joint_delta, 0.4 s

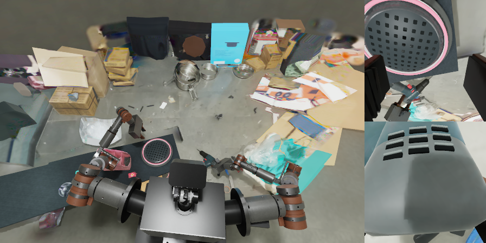R joints -66 56 30 -86 27 43 25, 425 -231 97, 40 32 -86, 64 -77 1, 61. L joints -115 -72 104 -103 -44 107 -135, 503 341 338, 3 -34 -94, 100 9 0, 56. Camera -193 10 1540, 57 4 -82, 9 -100 2

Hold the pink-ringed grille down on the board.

R463506513530456422514460 L500500500500500500500499
